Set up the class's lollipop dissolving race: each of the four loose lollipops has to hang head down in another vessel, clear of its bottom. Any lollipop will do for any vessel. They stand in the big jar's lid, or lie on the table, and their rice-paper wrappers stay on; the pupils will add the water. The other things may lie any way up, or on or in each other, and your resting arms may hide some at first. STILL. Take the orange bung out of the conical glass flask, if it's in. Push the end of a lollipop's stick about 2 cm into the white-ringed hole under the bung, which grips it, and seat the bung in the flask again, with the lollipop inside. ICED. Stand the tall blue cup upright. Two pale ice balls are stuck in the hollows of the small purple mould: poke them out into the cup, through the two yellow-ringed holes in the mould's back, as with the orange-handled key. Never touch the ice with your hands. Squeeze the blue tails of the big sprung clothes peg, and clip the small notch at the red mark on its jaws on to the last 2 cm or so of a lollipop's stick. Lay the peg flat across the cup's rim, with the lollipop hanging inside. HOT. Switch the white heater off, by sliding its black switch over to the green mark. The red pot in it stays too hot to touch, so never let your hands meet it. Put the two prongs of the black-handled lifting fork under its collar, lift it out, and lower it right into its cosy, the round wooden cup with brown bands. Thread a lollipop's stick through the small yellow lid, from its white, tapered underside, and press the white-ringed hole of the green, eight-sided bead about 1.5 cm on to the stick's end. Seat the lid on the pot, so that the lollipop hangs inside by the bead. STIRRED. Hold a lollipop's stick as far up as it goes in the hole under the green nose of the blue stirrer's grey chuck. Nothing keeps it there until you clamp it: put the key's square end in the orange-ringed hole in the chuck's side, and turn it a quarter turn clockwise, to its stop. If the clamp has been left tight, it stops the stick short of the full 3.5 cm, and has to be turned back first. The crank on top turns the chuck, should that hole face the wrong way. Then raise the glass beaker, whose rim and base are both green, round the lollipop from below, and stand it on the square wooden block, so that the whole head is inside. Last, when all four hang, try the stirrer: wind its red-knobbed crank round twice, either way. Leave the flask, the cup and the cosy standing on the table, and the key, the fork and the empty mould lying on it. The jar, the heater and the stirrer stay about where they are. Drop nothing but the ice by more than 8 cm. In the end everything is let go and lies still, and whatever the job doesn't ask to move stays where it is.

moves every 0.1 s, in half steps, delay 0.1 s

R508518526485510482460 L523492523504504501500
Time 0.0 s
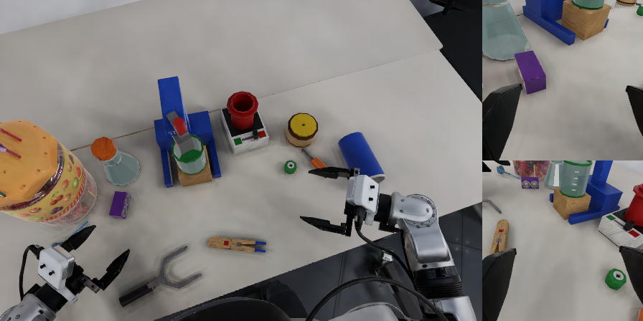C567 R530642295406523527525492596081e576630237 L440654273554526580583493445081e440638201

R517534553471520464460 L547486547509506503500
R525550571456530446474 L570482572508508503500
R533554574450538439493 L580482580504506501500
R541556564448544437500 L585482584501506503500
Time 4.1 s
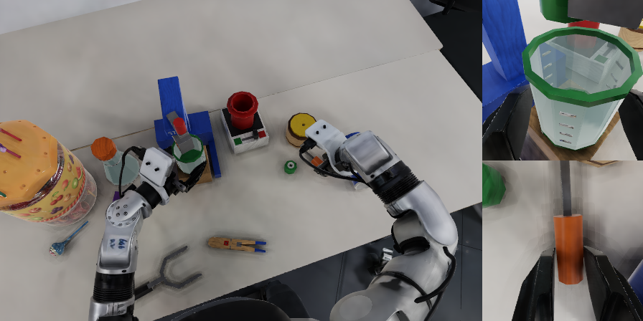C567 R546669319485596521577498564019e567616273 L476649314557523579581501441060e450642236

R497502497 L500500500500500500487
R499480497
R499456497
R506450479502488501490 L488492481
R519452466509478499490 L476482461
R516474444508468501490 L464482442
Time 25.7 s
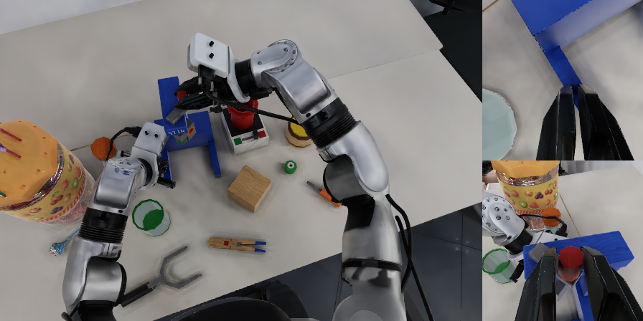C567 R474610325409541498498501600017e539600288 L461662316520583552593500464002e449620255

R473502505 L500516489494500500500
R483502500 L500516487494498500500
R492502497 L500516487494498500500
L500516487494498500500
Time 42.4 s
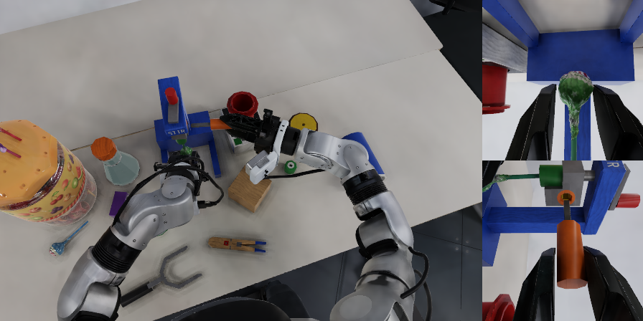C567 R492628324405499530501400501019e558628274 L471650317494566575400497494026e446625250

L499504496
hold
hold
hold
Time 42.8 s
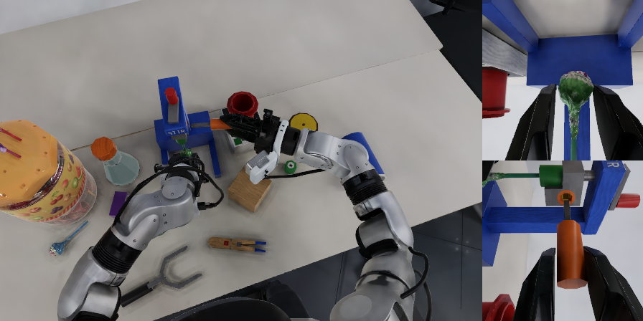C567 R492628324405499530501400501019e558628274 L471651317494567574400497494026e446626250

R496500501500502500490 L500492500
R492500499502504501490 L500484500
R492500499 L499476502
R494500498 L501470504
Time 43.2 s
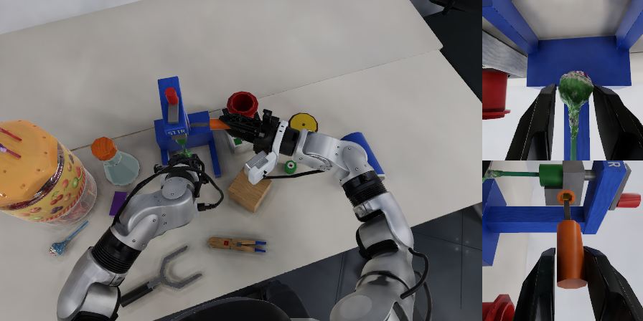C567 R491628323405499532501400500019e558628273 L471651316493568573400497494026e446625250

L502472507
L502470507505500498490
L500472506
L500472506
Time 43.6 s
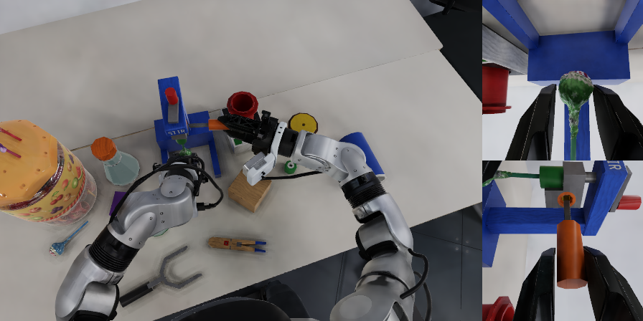C567 R491628323405499532501400500019e558629273 L471649316494568573400496494026e446624251

L500470506
L499466508507498498490
L499466508507498498490
L499472508506498500490
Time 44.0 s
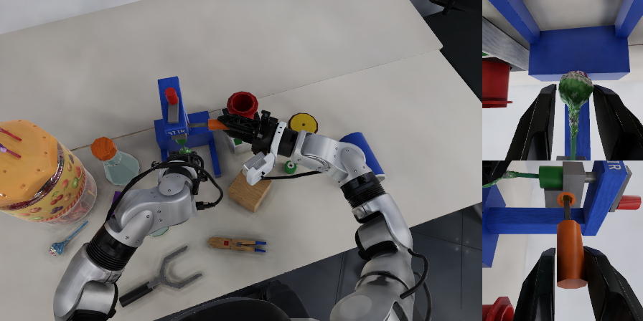C567 R491628323405499532501400500019e558629273 L471647315494569572400497495026e445623251

L501474509507498498490
L500474511507500498490
L500474511509500499490
L500474511507498498490
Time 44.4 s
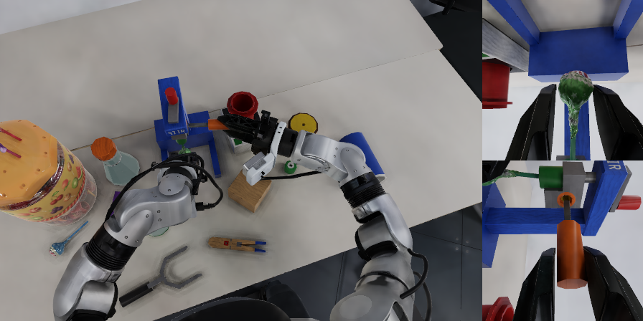C567 R491628323405499532501400500019e558629273 L471647315494569572400496495026e445623251

L500474511510498497490
L502476511508498496490
L502476511508498496490
L500478511508498496490
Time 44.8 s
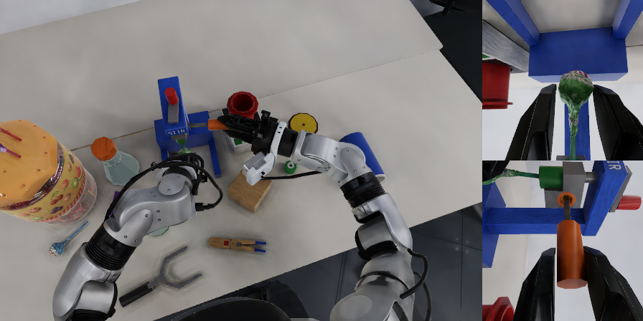C567 R491628323405499532501400500019e558629273 L471647315494570571400496495026e445623251

L500480511507498498490
L501482509507498498490
L501484509506500500490
L502488505
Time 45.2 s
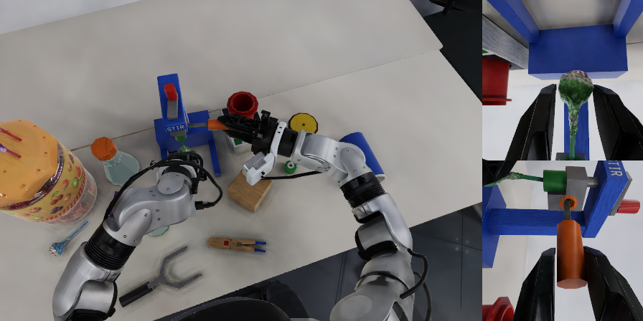C567 R491628323405499532501400500019e558629273 L471646316494569572400497494026e445623252

L503492503
L502496501
hold
hold
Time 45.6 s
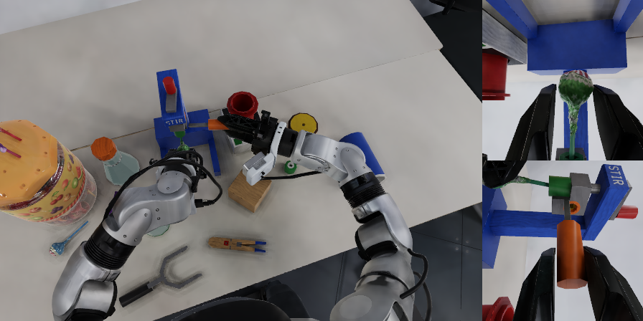C567 R491628323405499532501400500019e558629273 L470644316493567574400496494026e445622252

hold
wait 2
L503506497503500499490
L502508494504500499490
L503512492506500500490
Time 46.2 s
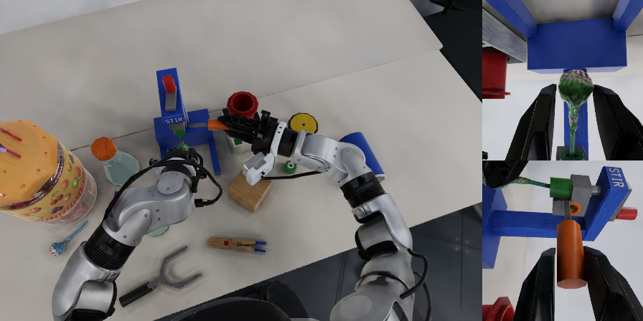C567 R491628323405499532501400500019e558629273 L470644316493566574400496494026e445623251

L503514491508500503490
L503516491508500503490
L503516491508502503490
L503514492
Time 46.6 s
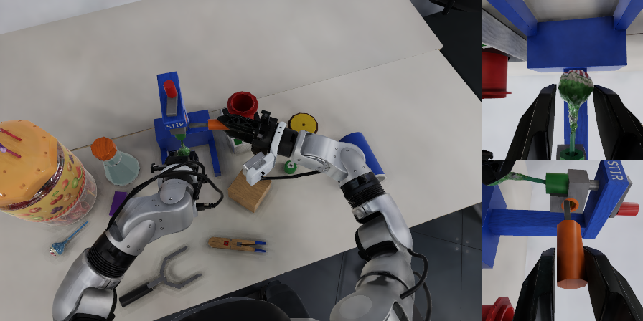C567 R491628323405499532501400500019e558629273 L471645315492562578400496493026e445625250

L502510494
L501510496
L501508496
L501508496
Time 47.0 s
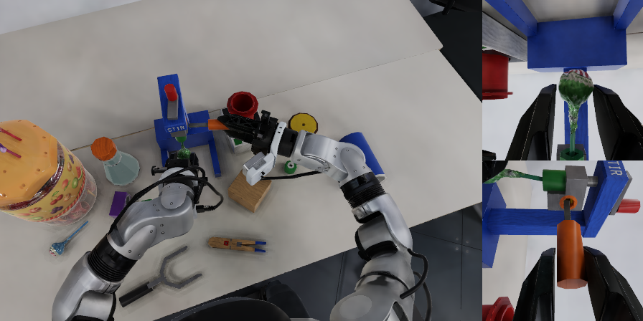C567 R491628323405499532501400500019e558629273 L471646314492561579400495494026e444626249

L501508496
L501508496
L501508498
L501506498
L501506498
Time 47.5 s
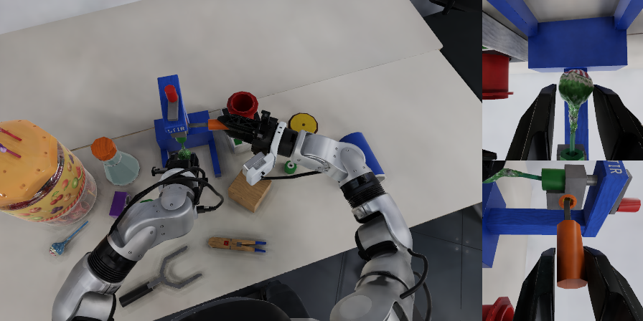C567 R491628323405499532501400500019e558629273 L471646314492561579400495494026e444626248

L501506498
L501506498
L499506497
L498504499
L498504499
L499504497
L498504499
L498504499
L498504499
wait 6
R502500501484500498490
R502500501467500497490
R504496501456500499490
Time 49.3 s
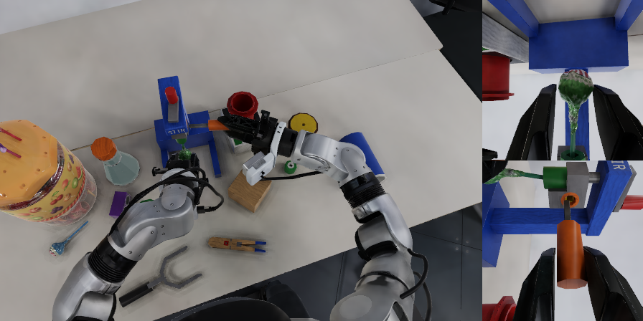C567 R491629323405502532499400505019e558629273 L471646314493561579400495494026e444626248

R504496501451500499490
R504498501451500499490
R502496501451498499490
R502496501454498498490
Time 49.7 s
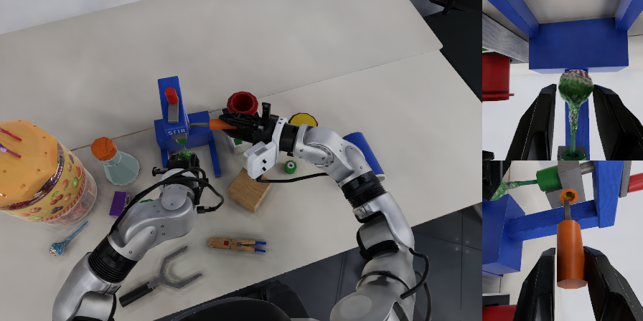C567 R491629324406512531498405533019e558628273 L471646314493561579400495494026e444626248

R503496499452498497490
R504498499452500497490
R504498499452500497490
R503500499452500497490
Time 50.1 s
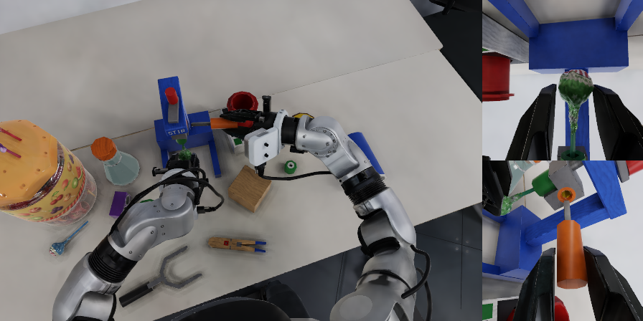C567 R492629324406522526497419558019e558626275 L471646314493561579400495494026e444626248

R500500500452500497490
R500500500452500497490
R500500500453500496490
R502502501453500496490
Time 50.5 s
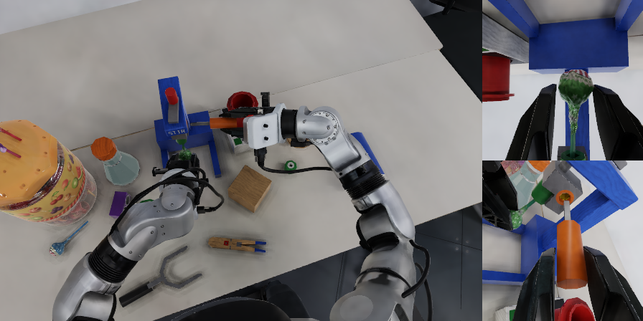C567 R491628324406529518496438578019e557624277 L471646314493561579400495494026e444626248

R502504501453502496490
R500504500450502497490
R501504498450500497490
R498502499450500497490
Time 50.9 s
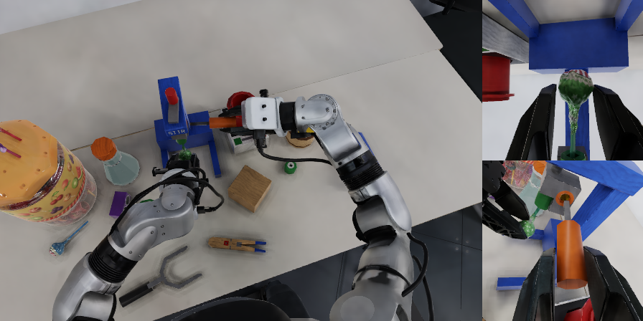C567 R491628324407535510495462592019e555621279 L471646314493561579400495494026e444626248

R499504497450500497490
R499504497451500495490
R499506497451500495490
R499504497467500497490
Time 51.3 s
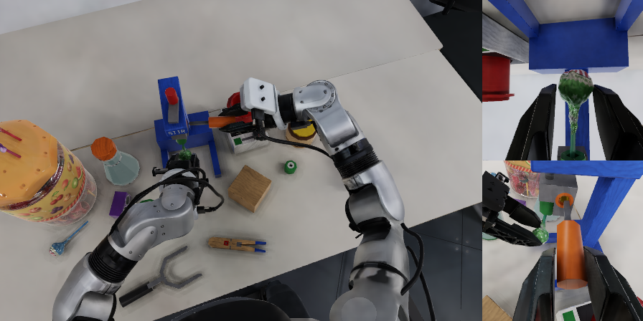C567 R491628324407538499495490599019e552618282 L471646314493561579400495494026e444626248

R500504500484500498490
hold
hold
hold
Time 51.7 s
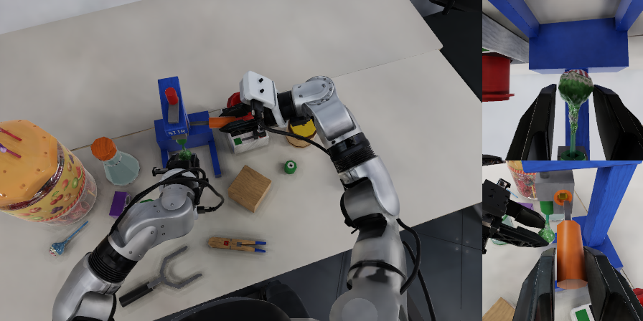C567 R491629324408538496496501600019e550616284 L471646314493561579400495494026e444626248

R498496499
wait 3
R497500497
R494502494501500503490
R496502494
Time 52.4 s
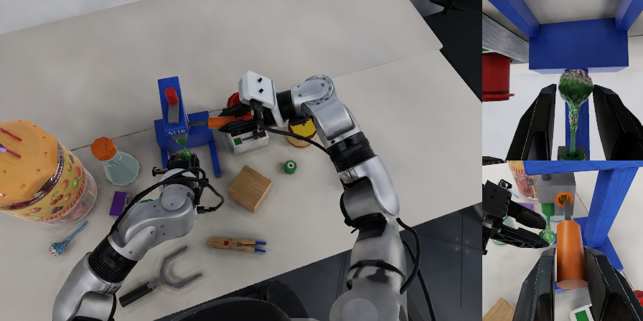C567 R490629324408538495495500600019e549616284 L471646314493561579400495494026e444626248

hold
R496500501
R493500502
R489500500
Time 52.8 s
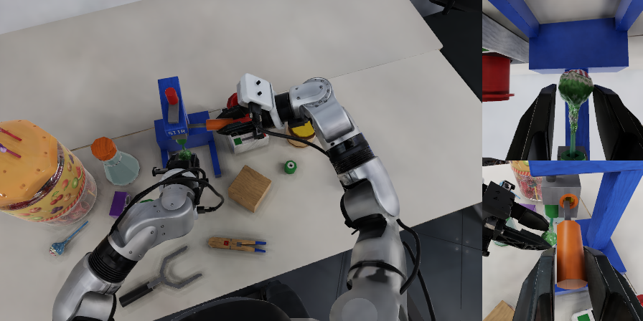C567 R490629323407538495494500600019e550617283 L471646314493561579400495494026e444626248

R489500500
R494500500
R496502501
hold
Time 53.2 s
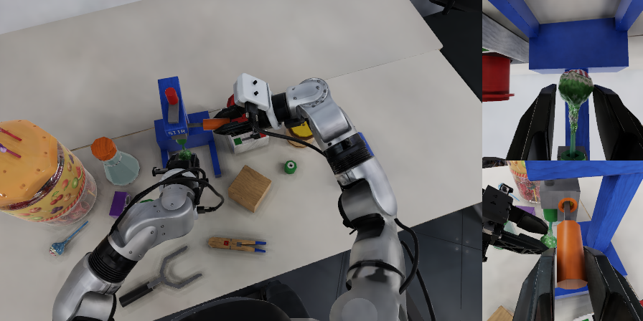C567 R488629323407537495495500600019e549617284 L471646314493561579400495494026e444626248

hold
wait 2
R492500499
R485500499
R485500499515500501490
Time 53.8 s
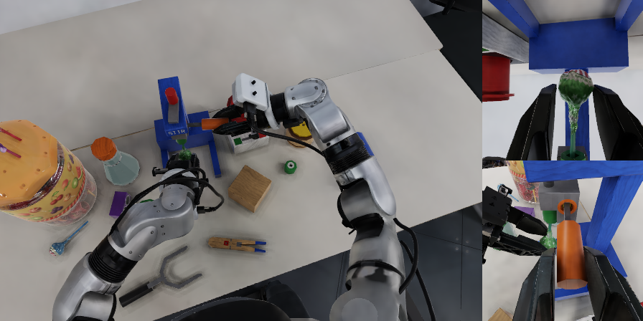C567 R487629323407537496495500600019e549617284 L471646314493561579400495494026e444626248

R487500500527500501490
R494500500546500502490
R499498504557502501490
R503498503563500502490
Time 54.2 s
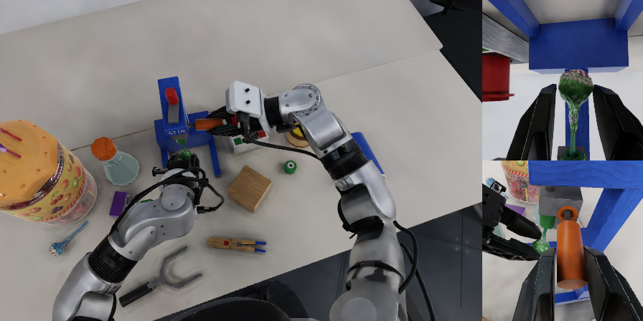C567 R485629323407536502496483598019e550619282 L471646314493561579400495494026e444626248

R501496503565500502490
R502498501565500502490
R502498501565500502490 L502496501
R501498503565500502490 L504494501
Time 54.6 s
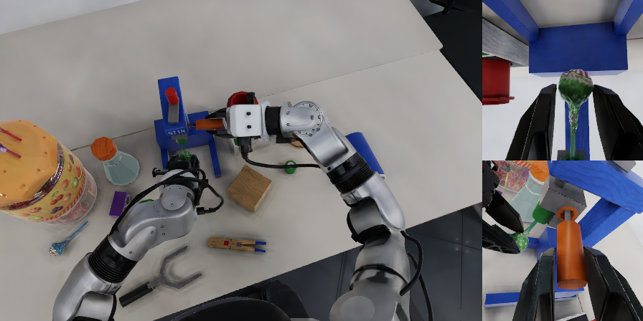C567 R485629323406531515497448586019e554623279 L471647314493562578400495495026e444626248

R501498503565500502490 L503492503
R503498503565500502490 L502494501
R503498503565500502490 L504496501
R504498501565500502490 L499524491490500503490
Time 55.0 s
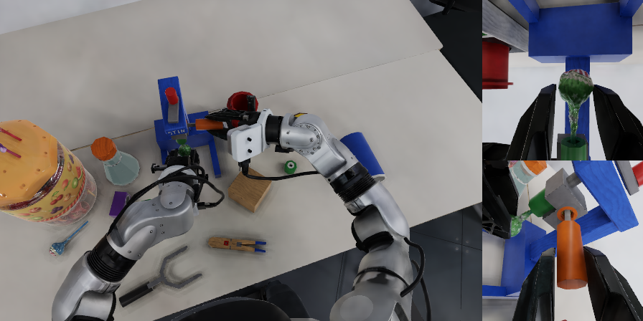C567 R485628323406522525497420560019e556626277 L471643315493558581400497493026e444626249

R503498503564502504490 L499522491493500502490
R503498503564502504490 L501522492493502502490
R503500503563502504490 L501520492493502502490
R504498501563502504490 L498516493495502502490
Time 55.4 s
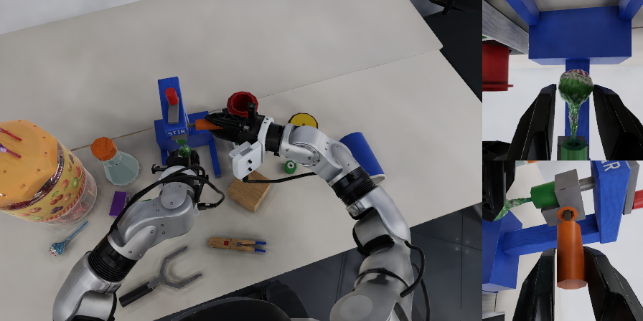C567 R485628323405509530499403525019e556627275 L471644315493559581400497493026e444626249

R504498501563502504490 L498514495
R504498501563502504490 L499508496
R504500501561502503490 L501504498
R504500501539502504490
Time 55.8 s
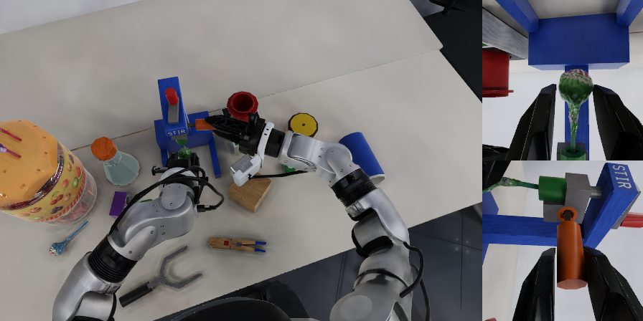C567 R485628323405495531501401488019e556628275 L471645315493560580400496494026e444626249

R504502501518502502490
hold
hold
hold
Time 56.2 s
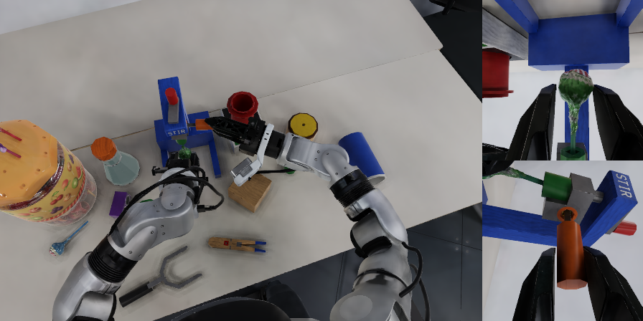C567 R485628323405491530502403475019e556628275 L471646315493560580400496494026e444626249

hold
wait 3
L500496500
L500492500
L500488500
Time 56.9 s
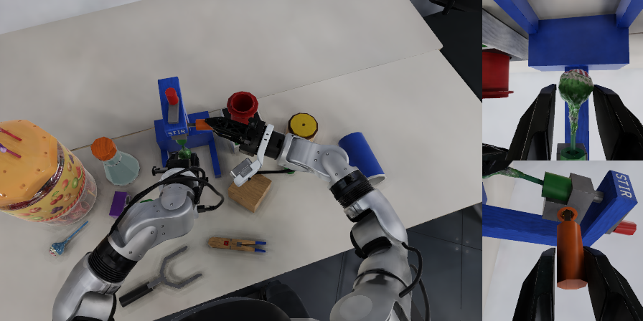C567 R485628323405490530502403475019e556629275 L471646315493560579400496494026e444626249

L500484500
L502484501
L501484503
L502484505
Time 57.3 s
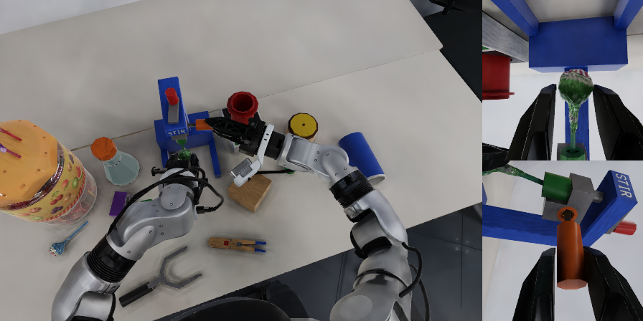C567 R485628323405490530502403475019e556629275 L471646314493561579400495495026e444626249

L502484505
L502484505
L502484505
L502486505
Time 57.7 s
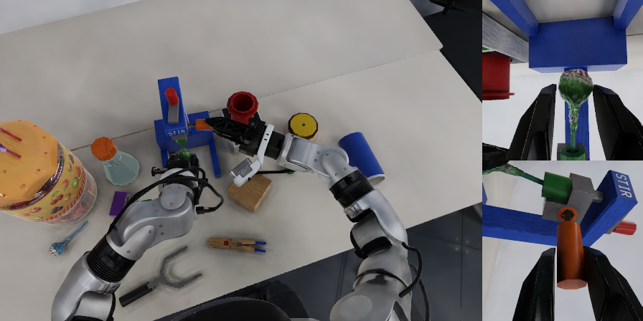C567 R485628323405490530502403475019e556629275 L471645314493562578400495495026e444626249

L502488505
L499496502
hold
hold
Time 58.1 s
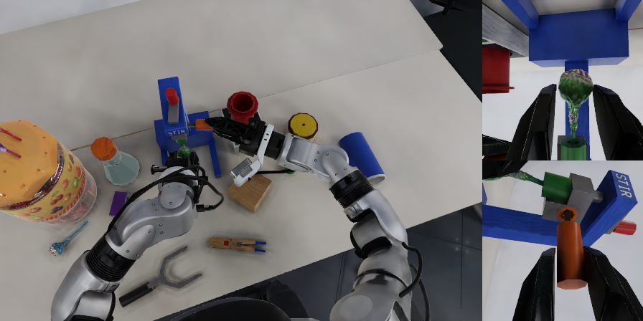C567 R485628323405490530502403475019e556629275 L471644314493560579400495494026e444625249

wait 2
R502500501479504499490
R503502497456506497490
R503502497441508498490
R501500496437506496490
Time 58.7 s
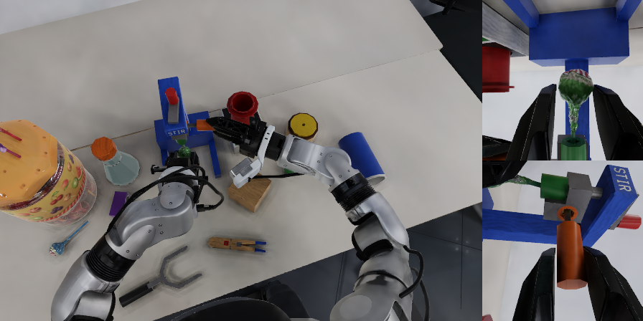C567 R486628323406495534502401490019e557629273 L471644314493560580400496494026e444625249

R499502496437504498490
R499502496436504500490
R499502496436504500490
R499502496434506501490
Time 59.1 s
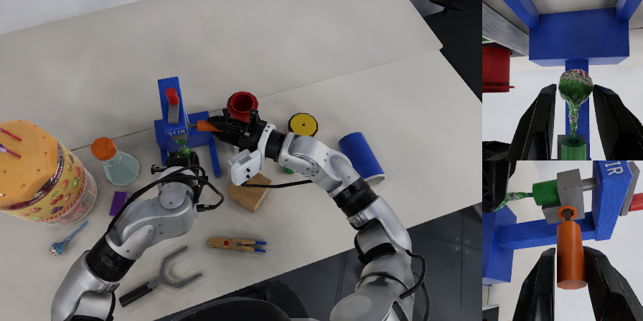C567 R486628322407509537501403526019e558630272 L471644314493560580400496494026e444625249

R499502496434506501490
R499502496434506501490
R498502495435506502490
R498502495435506504490
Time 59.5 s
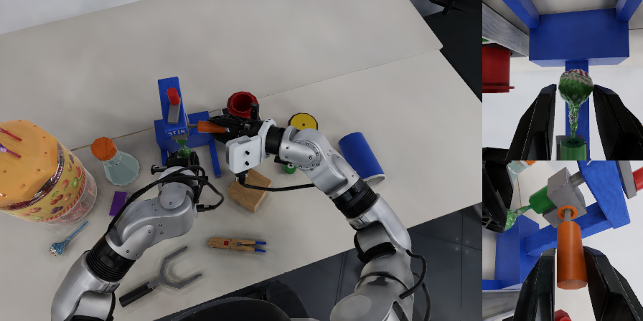C567 R486628322409522534503420560019e557630273 L471644314493560579400496494026e444625249

R498504495435506504490
R498504495434506506490
R498502495436506507490
R498502495436504507490
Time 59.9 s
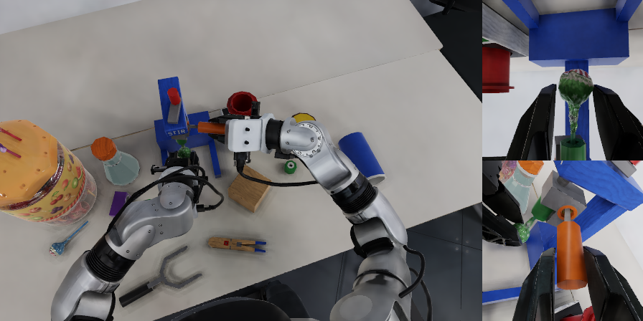C567 R486629322409531527508448585019e556628275 L471644314493560579400496494026e444625249

R497502497436502507490
R497502497434500506490
R497502497434500506490
R497502497434500506490
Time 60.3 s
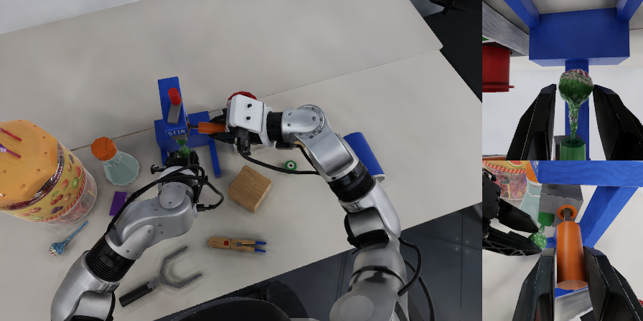C567 R486629321408537516510483598019e553625278 L471644315493560580400497494026e444625249

R497500497435500508490
R497500497436500507490
R497500497458500504490
R496500499480500501490
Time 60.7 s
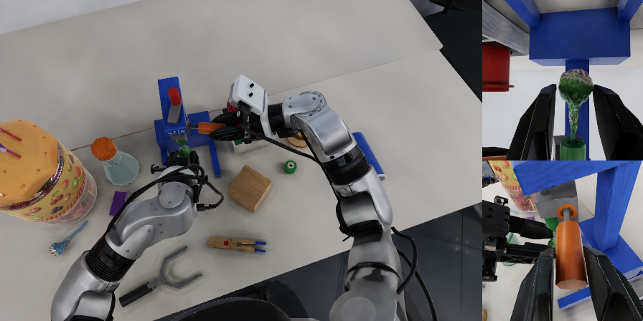C567 R486629321407537503511520597021e549621282 L471644315493560580400497494026e444625249

hold
hold
hold
hold
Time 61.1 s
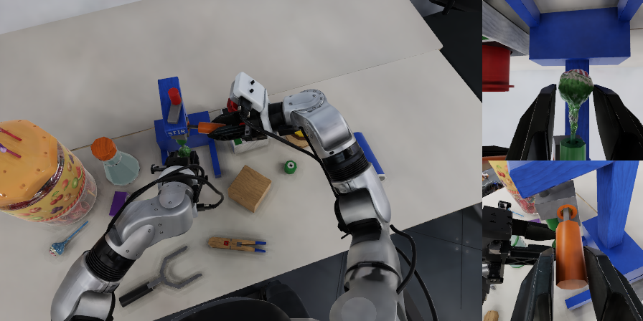C567 R486629321407536501511525596020e548621282 L471644315493560580400497494026e444625249

hold
hold
hold
R498500499517500500490
